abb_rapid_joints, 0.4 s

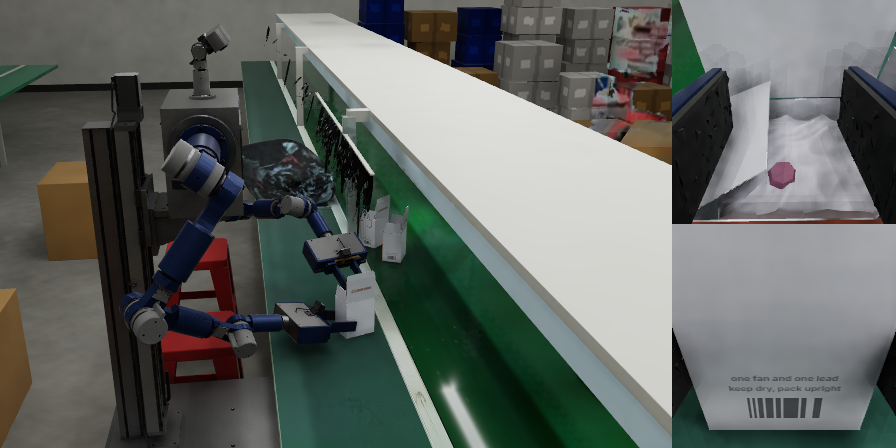R joints -127 76 68 -98 20 -20 -21, 336 -153 37, 92 33 -21, 34 -94 0, 63. L joints -86 -103 146 -96 -12 43 24, 367 -141 127, 31 -86 -42, -94 -34 0, 44. Camera 84 -1768 902, 13 93 -34, 99 -14 0
T_ROB_R: MoveAbsJ [-126.9,76.4,67.7,-98.4,19.6,-19.6,-20.5], vmax, fine, tool0;
T_ROB_R: g_MoveTo 62.5;
T_ROB_L: MoveAbsJ [-86.0,-103.3,146.1,-96.4,-11.6,42.8,24.2], vmax, fine, tool0;
T_ROB_L: g_MoveTo 43.6;

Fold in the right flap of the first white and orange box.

T_ROB_R: g_MoveTo 57.8;
T_ROB_L: MoveAbsJ [-82.9,-106.5,147.0,-101.4,-7.1,48.8,23.5], vmax, fine, tool0;
T_ROB_L: g_MoveTo 83.6;
